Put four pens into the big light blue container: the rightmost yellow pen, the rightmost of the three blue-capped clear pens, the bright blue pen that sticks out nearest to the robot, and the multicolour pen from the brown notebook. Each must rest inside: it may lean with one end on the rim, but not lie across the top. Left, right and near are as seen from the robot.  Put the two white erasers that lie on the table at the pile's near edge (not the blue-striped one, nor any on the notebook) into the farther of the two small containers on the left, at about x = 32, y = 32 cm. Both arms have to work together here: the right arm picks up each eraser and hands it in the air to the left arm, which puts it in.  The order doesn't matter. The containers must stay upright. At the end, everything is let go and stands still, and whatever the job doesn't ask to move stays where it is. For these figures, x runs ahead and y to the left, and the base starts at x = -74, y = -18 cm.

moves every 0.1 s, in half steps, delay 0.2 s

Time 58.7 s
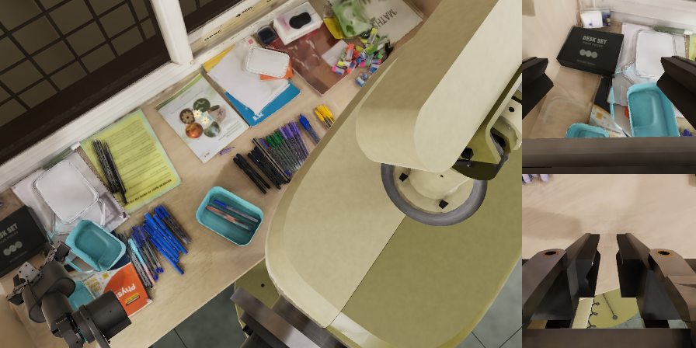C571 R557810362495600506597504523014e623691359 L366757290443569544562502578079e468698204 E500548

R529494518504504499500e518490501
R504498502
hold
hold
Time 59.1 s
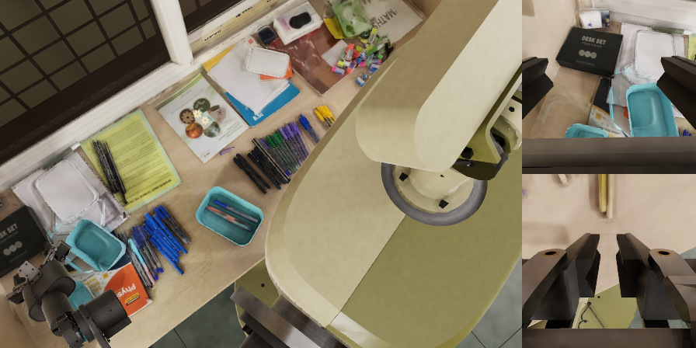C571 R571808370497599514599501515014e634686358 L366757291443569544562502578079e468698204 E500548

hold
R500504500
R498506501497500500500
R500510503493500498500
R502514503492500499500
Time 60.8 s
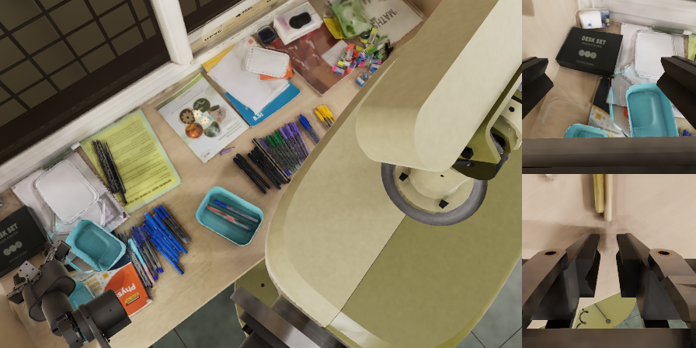C571 R571815371499600501599501514014e630688367 L366757291443569544562502578079e468698204 E500548

R500508503498500501500
R500508503
R500504503
hold
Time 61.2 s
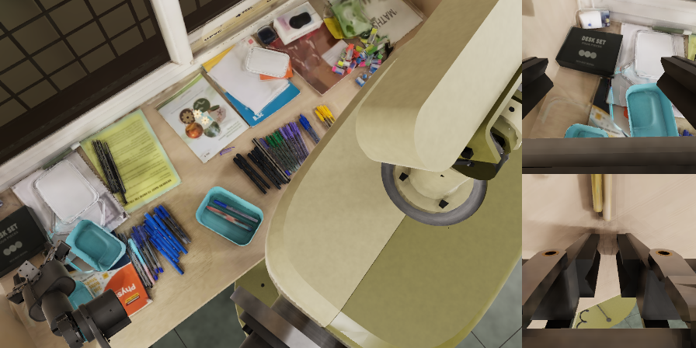C571 R571816371499600500599501514014e630688368 L366757291443569544562502578079e468698204 E500548

R498502501
hold
hold
hold
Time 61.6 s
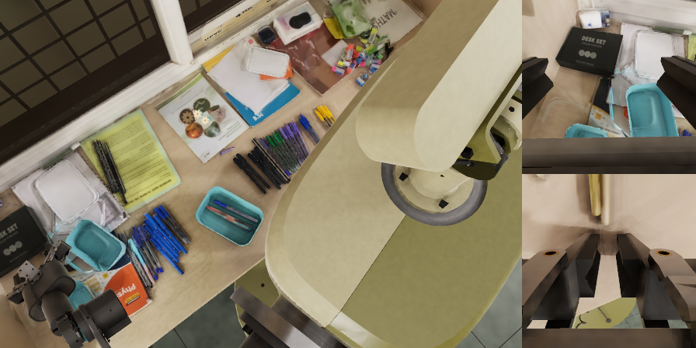C571 R571817372499600501599501514014e630689368 L366757291443569544562502578079e468698204 E500548

hold
R500502503
R499500506
R499500511
R497500515
R495500516
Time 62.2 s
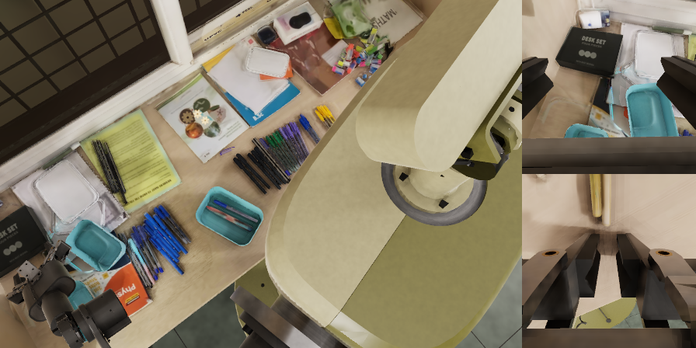C571 R571817372499600500599501514014e629689369 L366757291443569544562502578079e468698204 E500548

R496500521
R498500514
R499500508
hold
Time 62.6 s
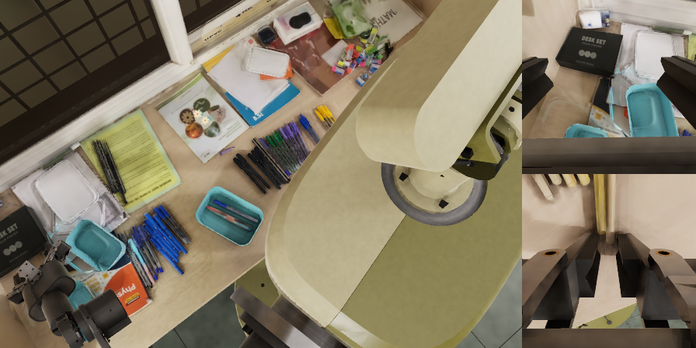C571 R570817376498600501599502514014e629689371 L366757291443569544562502578079e468698204 E500548

R502502499
R502502496
R501502494
R499504496
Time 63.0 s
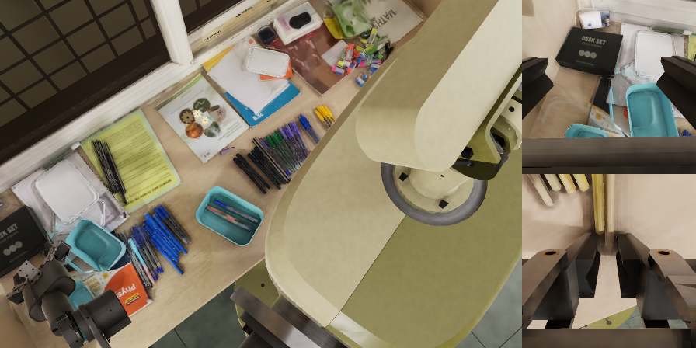C571 R570817376498600500599501514014e628689371 L366757291443569544562502578079e468698204 E500548

R500502497
R502500499499500498486
R500500500499500498486
R500500500500500500494
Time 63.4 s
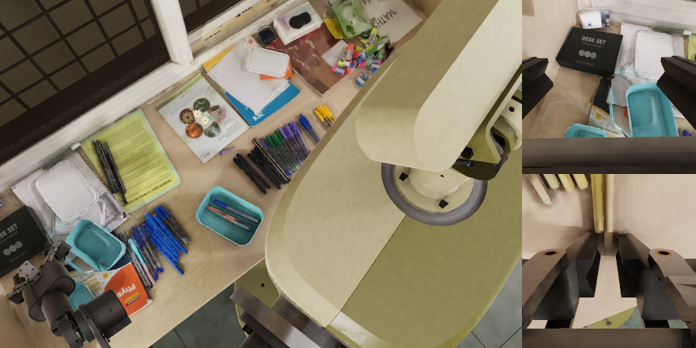C571 R571817376500600500599500515007e628689371 L366757291443569544562502578079e468698204 E500548

R499500498500500500495
R500500500500500500495
R500500500500500500495
R502498499
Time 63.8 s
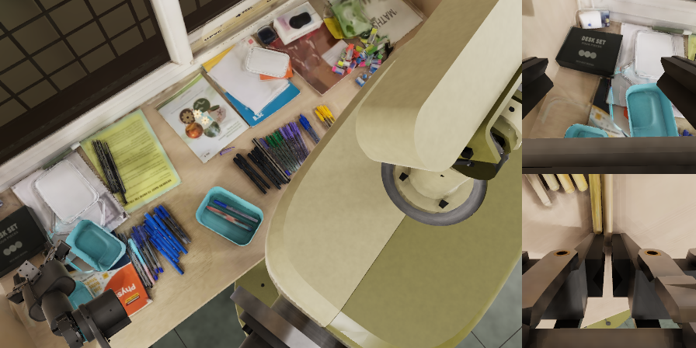C571 R570817376499600501599501514005e628689371 L366757291443569544562502578079e468698204 E500548

R500494500
R500484500
R500478500
R501476502
R501474502
R502476499
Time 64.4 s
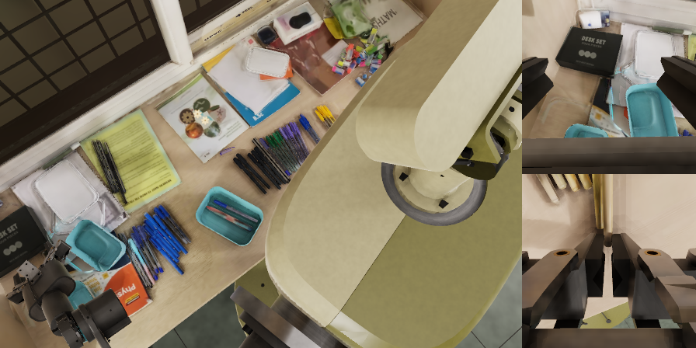C571 R570813376499600500599501515005e630688372 L366757291443569544562502578079e468698204 E500548

R503476500
R503474500
R501474502
R500476500
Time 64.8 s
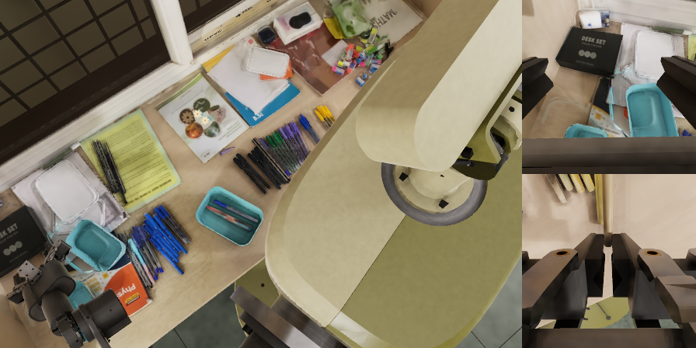C571 R570809376499600500599501515005e632687373 L366757291443569544562502578079e468698204 E500548

R500476500
R502482499
R503490500
R503496500
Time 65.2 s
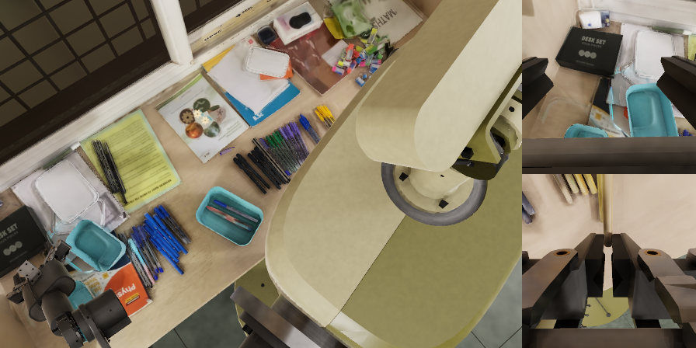C571 R570804376499600500599501515005e634686374 L366757291443569544562502578079e468698204 E500548

hold
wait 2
R491502495e494504495
R466510479496492501495e473516485
R430518455492482503495e445530474
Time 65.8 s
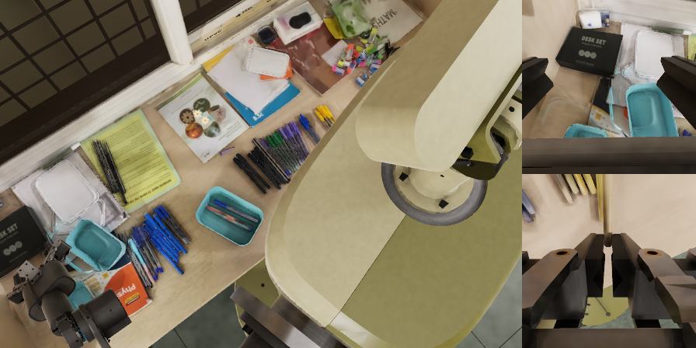C571 R570803376499600500599501515005e633686373 L366757291443569544562502578079e468698204 E500548

R393522434489476506495e416540464
R360516414485466509495e390542459
R337502398483458511495e371536458
R321484383485452514495e357526456
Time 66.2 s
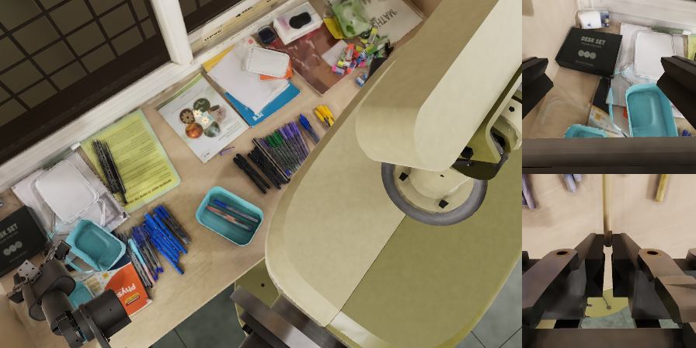C571 R553807365497600494595505529005e620692368 L366757291443569544563502578079e468698204 E500548

R307462376486446518495e350512457
R317446379489442519495e352496460
R334434388492444519495e366484465
R368436408495452516495e389478472
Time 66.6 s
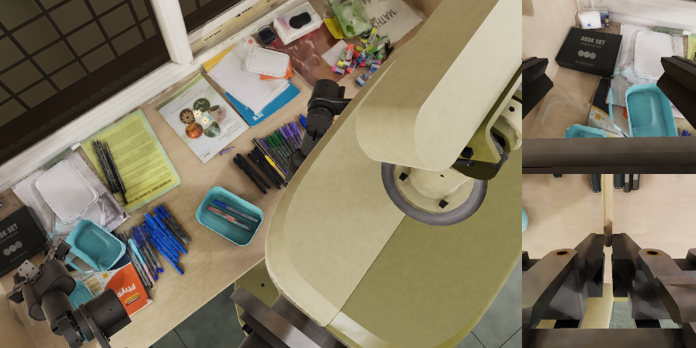C571 R516802340492598481576519562005e592696359 L366757291443569544563502578079e468698204 E500548

R405446430497464512495e420478479
R444464457499478508495e452484487
R479484483500492503495e484494495
R496498498
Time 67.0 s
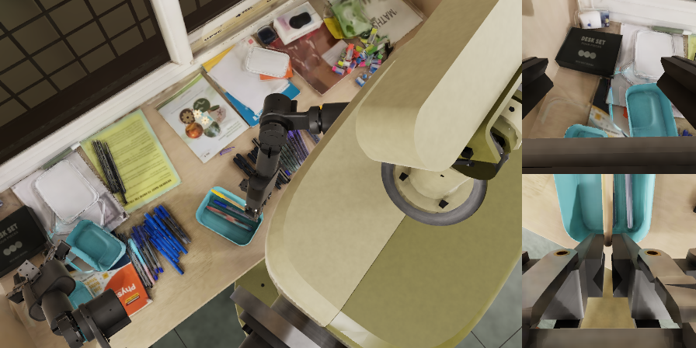C571 R491790322488596475550528582005e570693353 L366757291443569544563502578079e468698204 E500548

hold
hold
hold
hold
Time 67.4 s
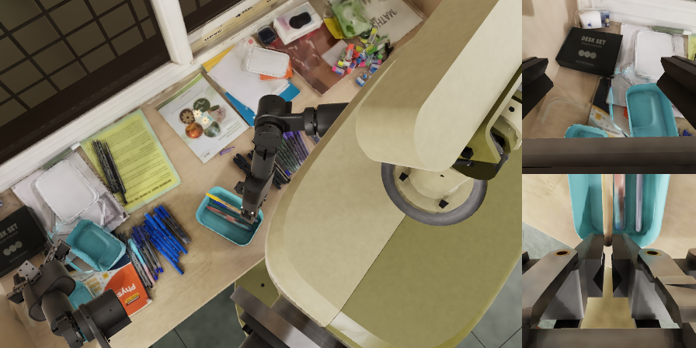C571 R490789321489596474548528583006e568692353 L366757291443569544562502578079e468698204 E500548

R500502500
R500506500
R499514498
R500520497
R499522498e492500519
R498524501e489498521
R498524501501498502495
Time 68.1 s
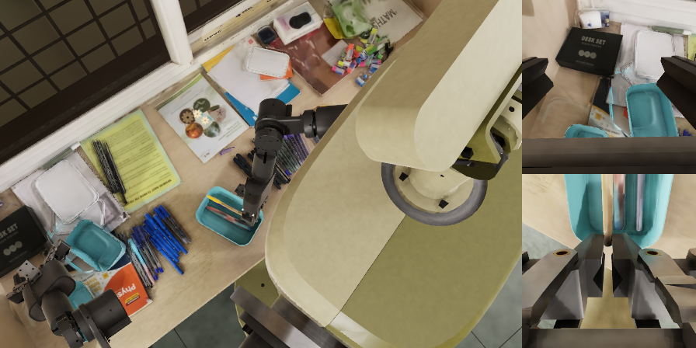C571 R490792320489596474548528583006e568692353 L366757291443569544562502578079e468698204 E500548

R500524500
R497524500
R499524498
R497522500500498500495
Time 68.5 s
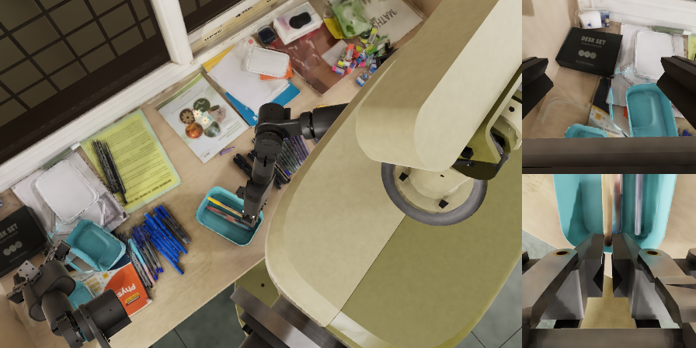C571 R490798320489596475547528584006e565691355 L366757291443569544562502578079e468698204 E500548

R499524498e481494515
R497524500e481494515
R498524501
R501524502
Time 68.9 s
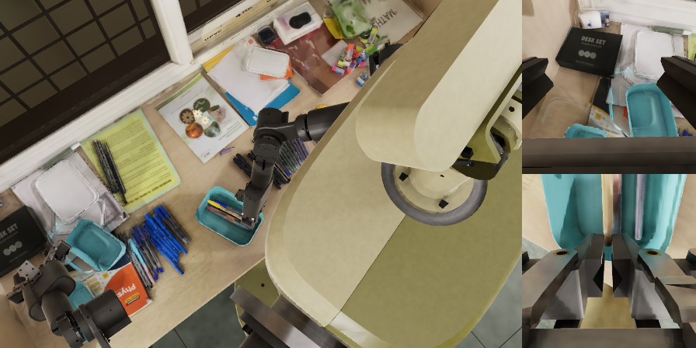C571 R490803320489596474546528584006e562690356 L366757291443569544562502578079e468698204 E500548

R498522501
R498522501
R497520500
R497514500
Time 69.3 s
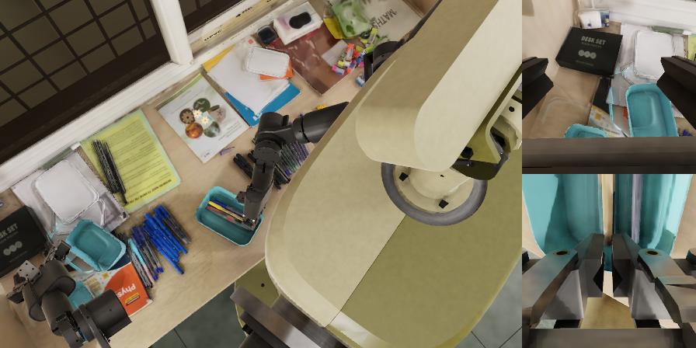C571 R490809320489596475546527585006e558688357 L366757291443569544562502578079e468698204 E500548

R497510500
R500504500500500500514
R500500500500500500513
R500502500500500500511
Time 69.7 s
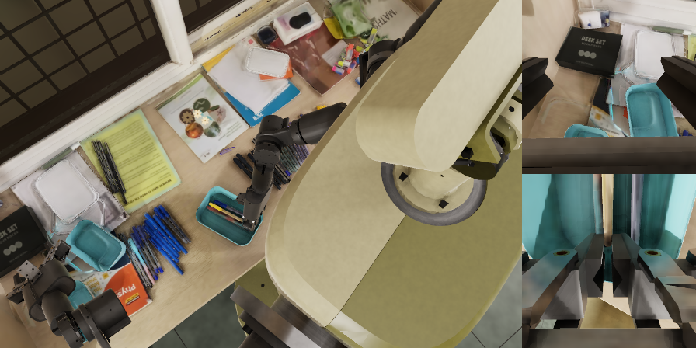C571 R490811320489596475546528584006e556687356 L366757291443569544562502578079e468698204 E500548

hold
hold
hold
hold
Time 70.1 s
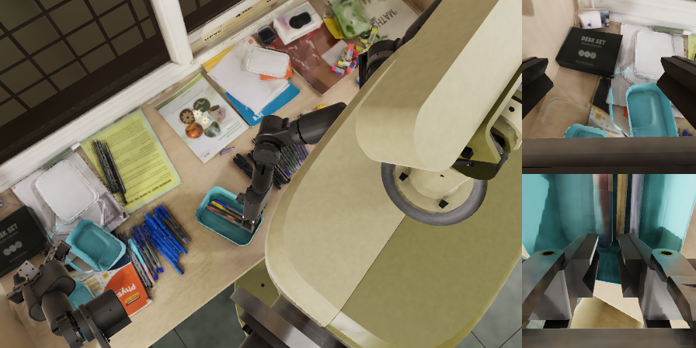C571 R490811320489596475546528584016e555687356 L366757291443569544562502578079e468698204 E500548

R500496500
R500492500
R500486500
R503482500e514508515
R503480500e513508517
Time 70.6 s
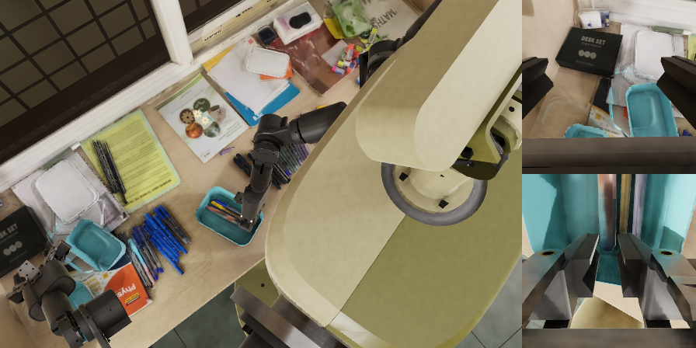C571 R489809320488596475546528584016e556687357 L366757291443569544562502578079e468698204 E500548

R502478499
R501476502
R500476500
R503480500
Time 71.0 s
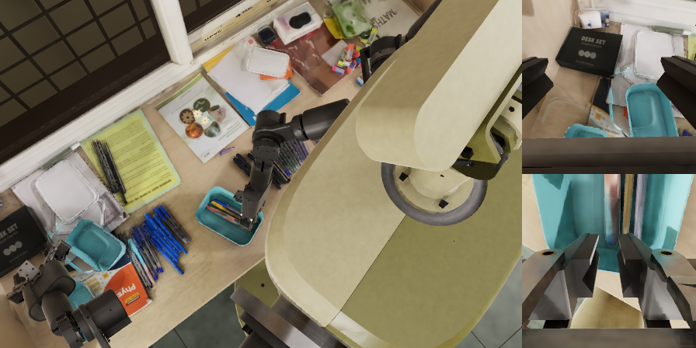C571 R489805320488596474546528584016e559689359 L366757291443569544562502578079e468698204 E500548

R501480502
R501486502
R502492499
hold
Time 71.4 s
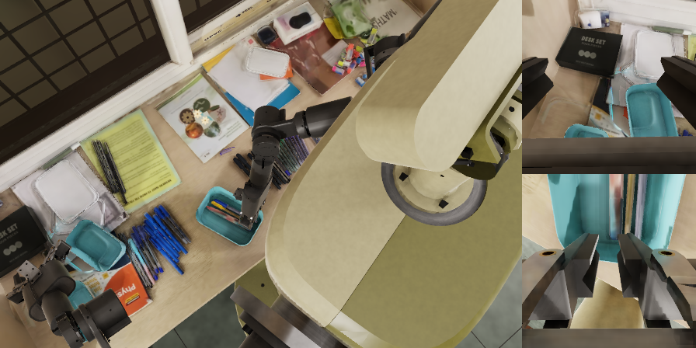C571 R489800321489596475546528584016e562690360 L366757291443569544562502578079e468698204 E500548

Re499500511
Re497500510
hold
hold
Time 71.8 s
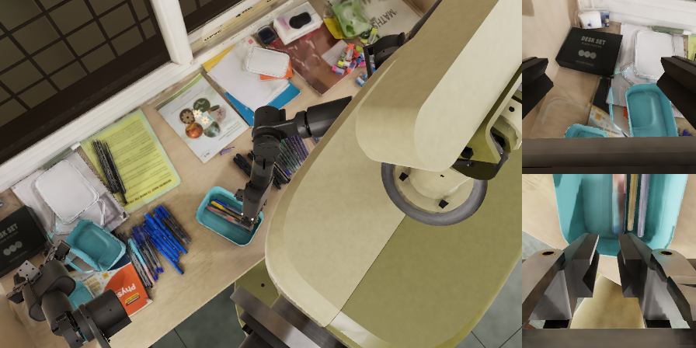C571 R489799319489596474546528584016e562690360 L366757291443569544562502578079e468698204 E500548

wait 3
R500498500497502500500e504502499
R501494502494506499500e515506496
R505492506493510501500e527510492
R511490517490514500500e542514485
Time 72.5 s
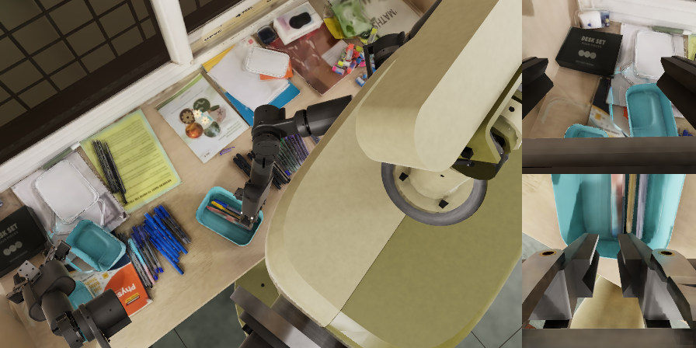C571 R489799320489596473547529584016e563691360 L366757291443569544562502578079e468698204 E500548

R521494537489518499500e551516481
R532498561490522497500e558516477
R550506588495524496500e567516476
R567510610500526497500e573514476
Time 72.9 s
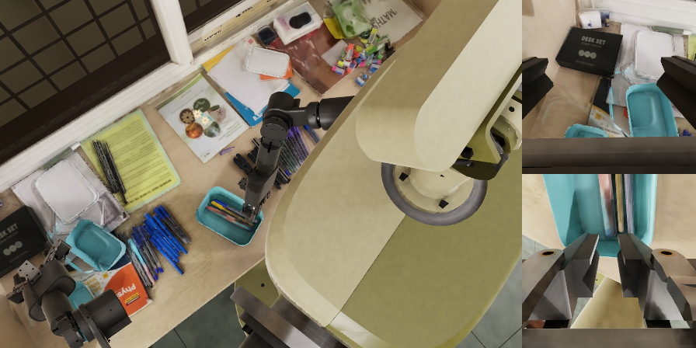C571 R491797326485594468555535576016e572693357 L366757291443569544562502578079e468698204 E500548

R594516632505526494500e576510477
R622516638511522491500e577506476
R639514643514520489500e577504478
R650508635516518485500e571500483
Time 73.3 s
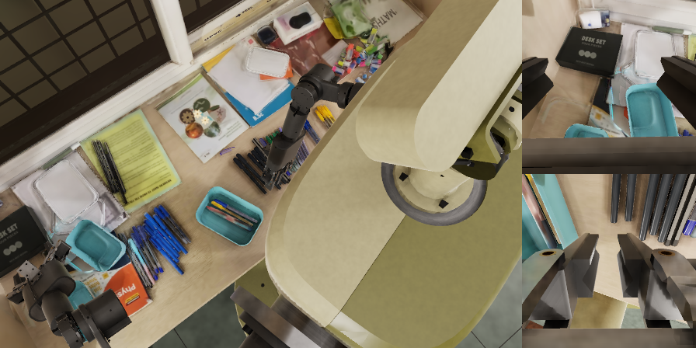C571 R511800355482595475571530564016e588696352 L366757291443569544562502578079e468698204 E500548

R645500623517514487500e563496484
R626494597516508488500e552496485
R602492573511506489500e539496492
R562494541507504492500e522498496
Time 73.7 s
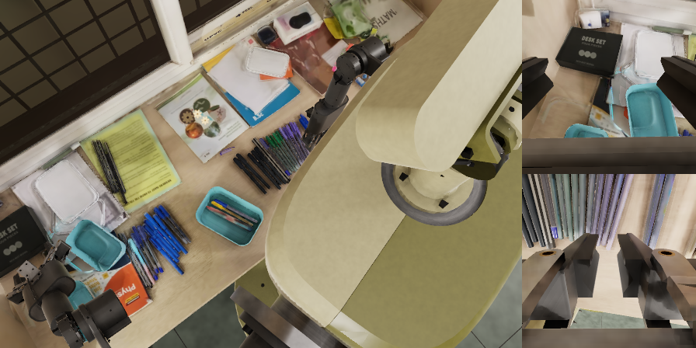C571 R537800379489599487579517559016e600696349 L366757291443569544562502578079e468698204 E500548

R525496516e510498497
R507500502
hold
hold
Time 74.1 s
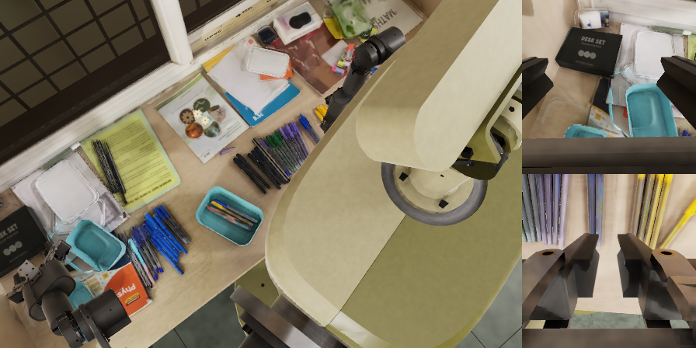C571 R548799387493599491581511558016e604696348 L366757291443569544563502578079e468698204 E500548

hold
R520508520500502497500e505502509
R564526569502510493500e511506530
R615540628505522491500e517508555
R646538665508530491500e521508570
R648522671511532491500e520504575
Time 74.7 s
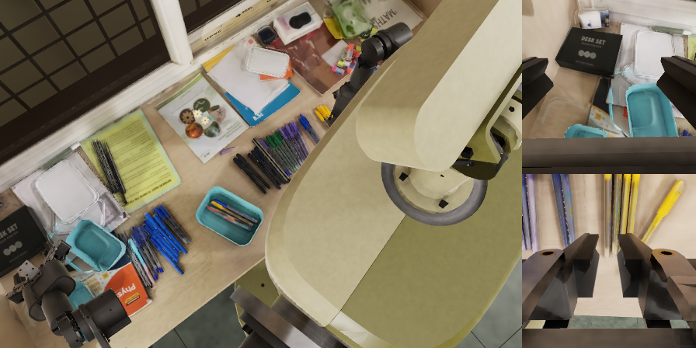C571 R558803396496600492584508554016e606696352 L366757291443569544563502578079e468698204 E500548

R624506650512530496500e519500566
R575498594507518499500e512498541
R531496539503508500500e503500518
R505498509
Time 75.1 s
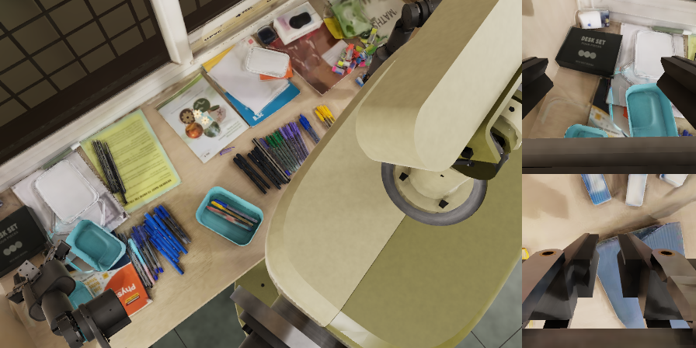C571 R588807430500600500594500534016e610697366 L366757291443569544563502578079e468698204 E500548

hold
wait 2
R500502503
R498506504
R496508508500502500500
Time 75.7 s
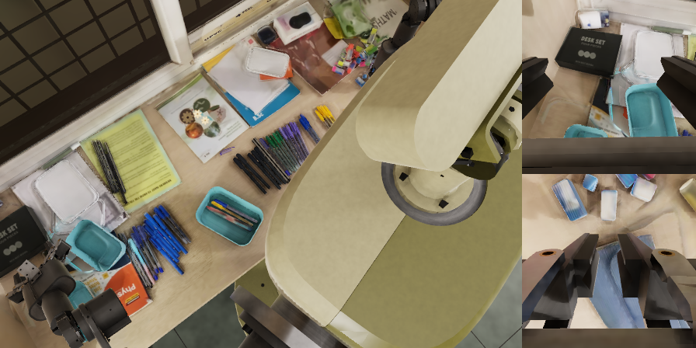C571 R588807431500600501594500533016e610697368 L366757291443569544563502578079e468698204 E500548

R496508511500504500500
R497508510
R499506508
R499506508500502500500
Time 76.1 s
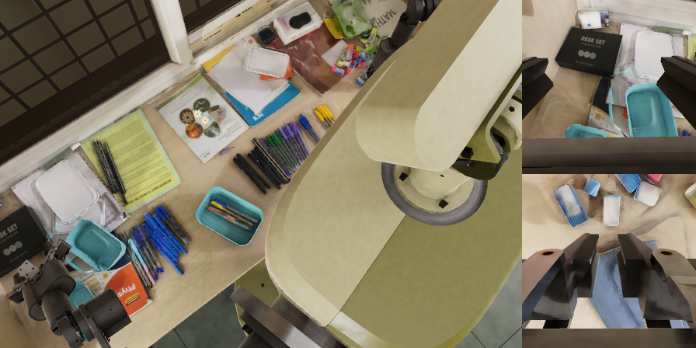C571 R587809432499600500595500532016e608697369 L366757291443569544563502578079e468698204 E500548

R498508507
R498506507503502500500
R498506507
R499506506500502500500
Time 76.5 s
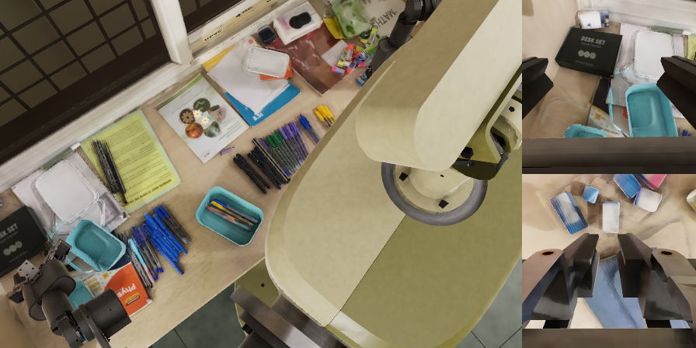C571 R587811434499600501595500531016e607697371 L366757291443569544563502578079e468698204 E500548

R499506506
R499506506
R500506503
R498506501
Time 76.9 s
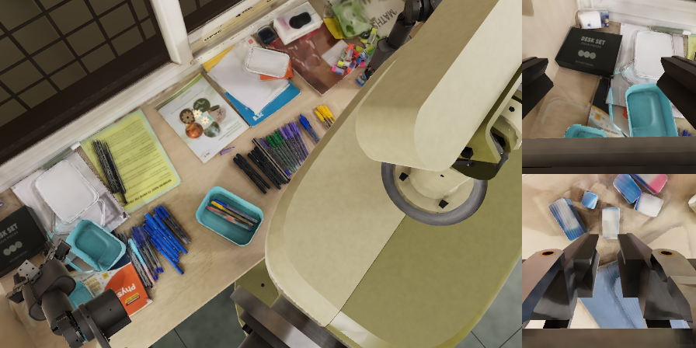C571 R586812435499600501596500529016e606697372 L366757291443569544563502578079e468698204 E500548

R500508503
R500506503
R500504503
R500506503
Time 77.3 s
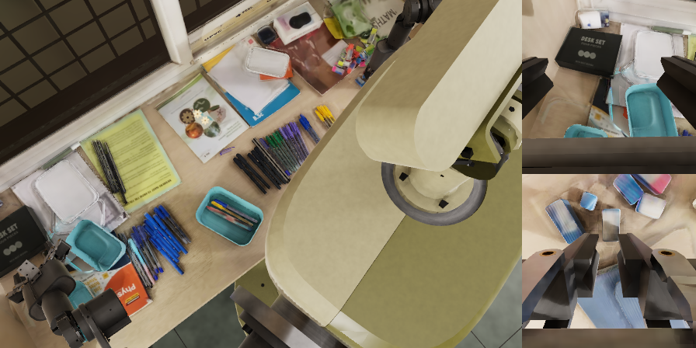C571 R586814435499600501596500529016e605697373 L366757291443569544563502578079e468698204 E500548

hold
hold
hold
hold
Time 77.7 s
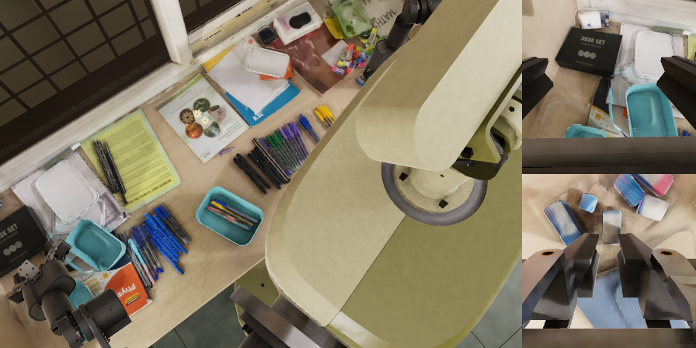C571 R586814435499600501596500529016e605697373 L366757291443569544563502578079e468698204 E500548

R501500502
R503502500
R503506500
R504510502
R502510503
R500510503
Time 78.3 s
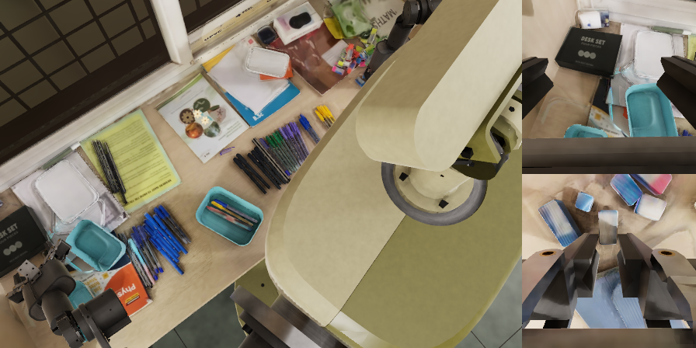C571 R587815435500600501596500529016e605697374 L366757291443569544563502578079e468698204 E500548

R498508501
R500504500
R500502500500502500495
R500502500500502500495
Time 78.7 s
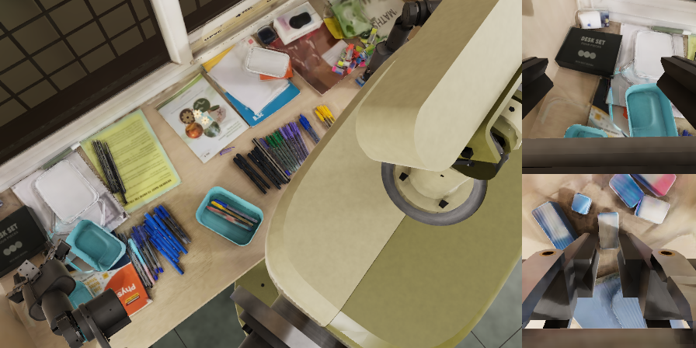C571 R587817435500600501596500529016e604697375 L366757291443569544563502578079e468698204 E500548

R500500500500500500493
R500500500500500500494
R502500499500500500495
R500500500500500500495
